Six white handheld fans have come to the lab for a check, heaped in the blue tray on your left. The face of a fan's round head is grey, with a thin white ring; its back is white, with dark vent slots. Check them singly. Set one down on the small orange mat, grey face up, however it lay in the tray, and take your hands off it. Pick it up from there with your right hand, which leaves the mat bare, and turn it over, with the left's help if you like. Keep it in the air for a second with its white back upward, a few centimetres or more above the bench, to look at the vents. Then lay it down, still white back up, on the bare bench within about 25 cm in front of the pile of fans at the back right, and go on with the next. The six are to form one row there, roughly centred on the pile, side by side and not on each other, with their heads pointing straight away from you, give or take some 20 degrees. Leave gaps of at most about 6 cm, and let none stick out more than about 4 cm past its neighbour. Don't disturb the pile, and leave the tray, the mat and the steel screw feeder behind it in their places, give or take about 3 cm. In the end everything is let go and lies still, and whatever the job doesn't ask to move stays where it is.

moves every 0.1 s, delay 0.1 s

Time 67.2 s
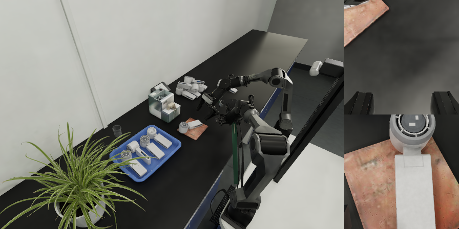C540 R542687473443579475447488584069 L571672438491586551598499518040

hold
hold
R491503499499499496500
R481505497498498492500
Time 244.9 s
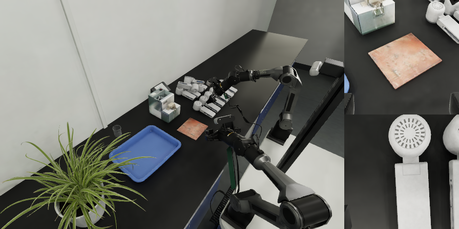C540 R563677501461587528560501580069 L549657413473544585595500531069

R507501494498501497500
R504505496498501497500
R503506497498501498500
R502506497
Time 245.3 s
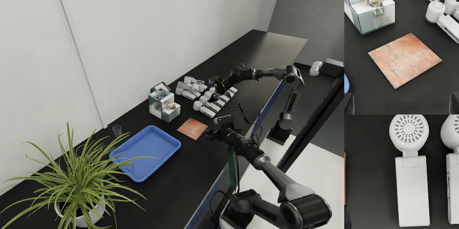C540 R564676500461588528560501580069 L549657413473544585595500531069

R502505497
R501504498
R501504499
R500503500
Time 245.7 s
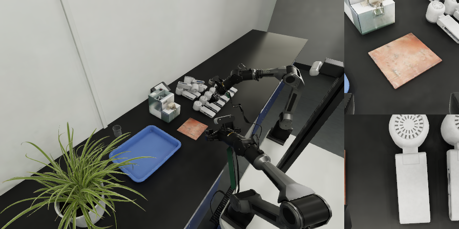C540 R565677500462588527561501579069 L549657413473544585595500531069

R500502500
R500502500
hold
hold
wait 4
